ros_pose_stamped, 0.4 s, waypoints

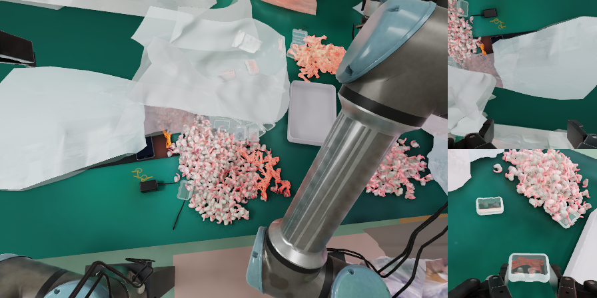R 591 -470 74, -49 -6 -87, -37 91 15, 54. L 373 313 432, 48 1 -88, -1 100 1, 88. Camera 90 11 771, 36 -5 -93, -5 -100 4
right_pose: {position: {x: 0.5906, y: -0.4697, z: 0.0743}, orientation: {x: 0.205, y: -0.944, z: -0.024, w: 0.256}}
right_gripper: {position: 0.0538}
left_pose: {position: {x: 0.3725, y: 0.3132, z: 0.4323}, orientation: {x: -0.004, y: 0.969, z: 0.006, w: 0.247}}
left_gripper: {position: 0.0876}

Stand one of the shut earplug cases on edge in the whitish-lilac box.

right_pose: {position: {x: 0.5729, y: -0.3890, z: 0.1010}, orientation: {x: 0.420, y: -0.900, z: -0.115, w: -0.006}}
right_gripper: {position: 0.0133}
